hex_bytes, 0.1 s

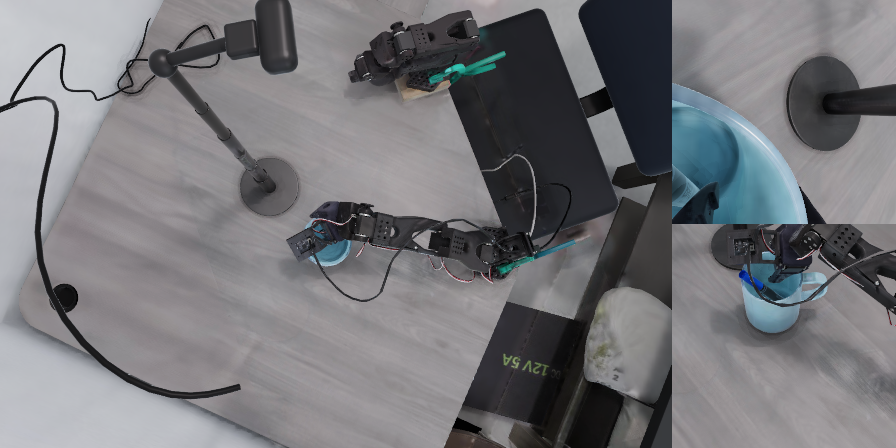R -30 964 63, -53 84 11, -47 -40 79, 31. Camera 1051, 0 100 7, 100 0 0

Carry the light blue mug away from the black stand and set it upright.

81D7D87D481380F7D8DF5
